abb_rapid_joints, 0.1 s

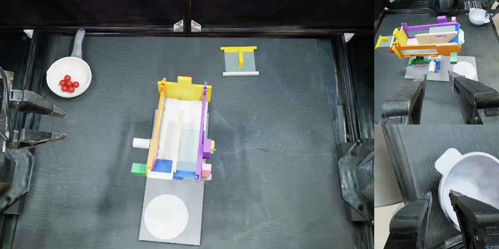R joints 78 13 30 147 -66 -69, -273 -314 51, 30 43 -85, 94 -26 20, 24. L joints 5 -56 48 1 36 -1, 29 205 304, 7 -87 -49, -100 -8 0, 29. Camera -173 -23 868, 35 2 -94, 2 -100 -1
T_ROB_R: MoveAbsJ [78.4,12.9,29.5,147.5,-66.0,-69.3], vmax, fine, tool0;
T_ROB_R: g_MoveTo 23.8;
T_ROB_L: MoveAbsJ [4.6,-55.7,48.5,0.8,36.2,-0.5], vmax, fine, tool0;
T_ROB_L: g_MoveTo 29.3;

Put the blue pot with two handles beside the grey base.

T_ROB_R: g_MoveTo 20.8;
T_ROB_L: g_MoveTo 29.2;
